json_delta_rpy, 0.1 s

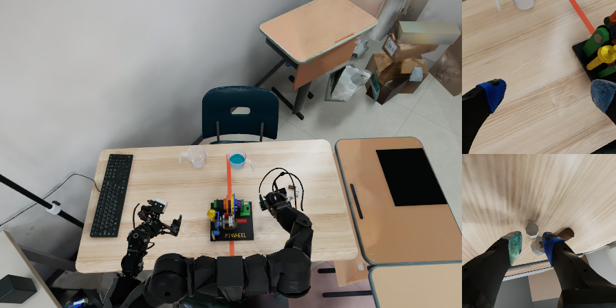R 364 -257 22, 32 -42 -85, 94 27 22, 22. L 265 233 199, 67 -32 -67, -43 -90 -1, 91. Camera -87 -10 1242, 50 0 -87, -3 -100 -2

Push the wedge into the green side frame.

{"right": {"position": {"x": 0.1, "y": -0.6, "z": -0.4}, "grip": 0.25}, "left": {"grip": 1.00}}
